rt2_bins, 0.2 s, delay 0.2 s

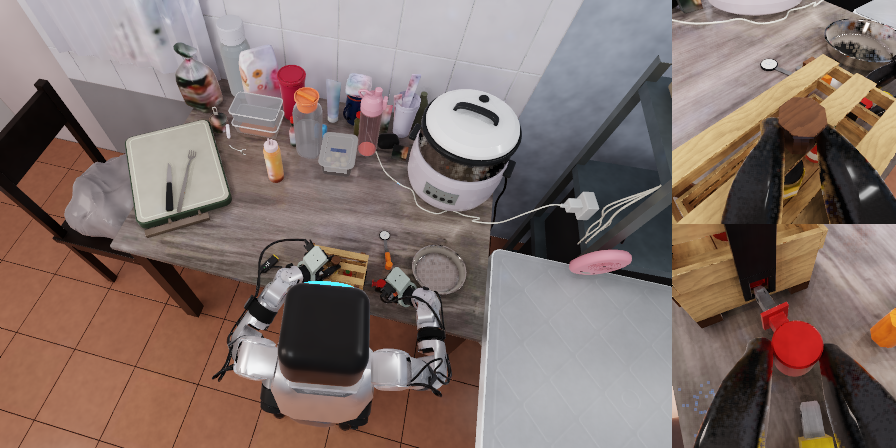R 298 -155 33, 50 64 -58, 80 -60 2, 28. L 319 -7 128, 54 -73 -41, -80 -59 0, 20. Camera -176 -20 1191, 51 1 -86, 6 -100 2

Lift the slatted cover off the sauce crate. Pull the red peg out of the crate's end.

0 127 124 128 128 128 128 255 127 126 128 128 128 128 255
